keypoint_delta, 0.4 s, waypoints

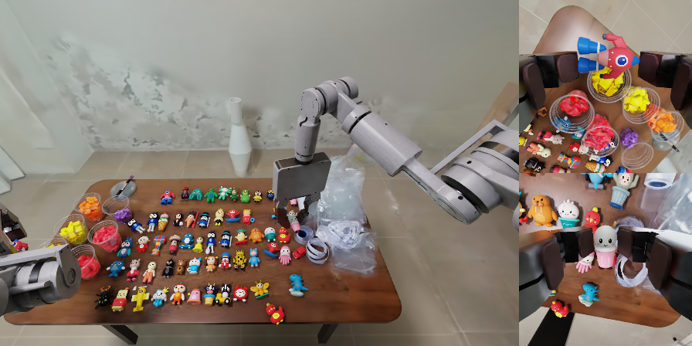R 114 708 509, 0 100 0, 97 0 23, 33. L -695 651 370, -20 98 5, -55 -15 82, 66. Base. Camera 801, 0 68 73, 100 1 0

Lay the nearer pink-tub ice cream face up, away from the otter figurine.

R500500500504500501496500499 L476498461492499487499499506 B500500503
